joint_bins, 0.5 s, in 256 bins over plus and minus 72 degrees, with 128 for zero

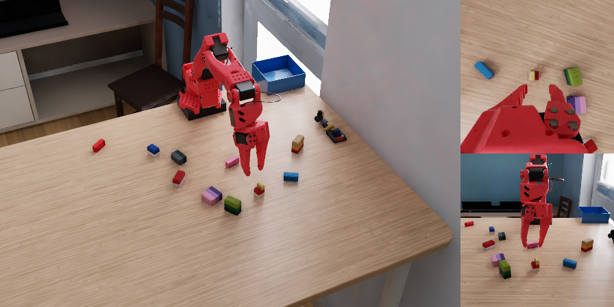R joints 2 30 -22 61 -68, -14 -304 66, -1 -38 -93, -95 -27 12, 28. Camera -429 -1102 857, 32 70 -64, 91 -41 0

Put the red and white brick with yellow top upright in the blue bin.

127 154 86 146 121 60
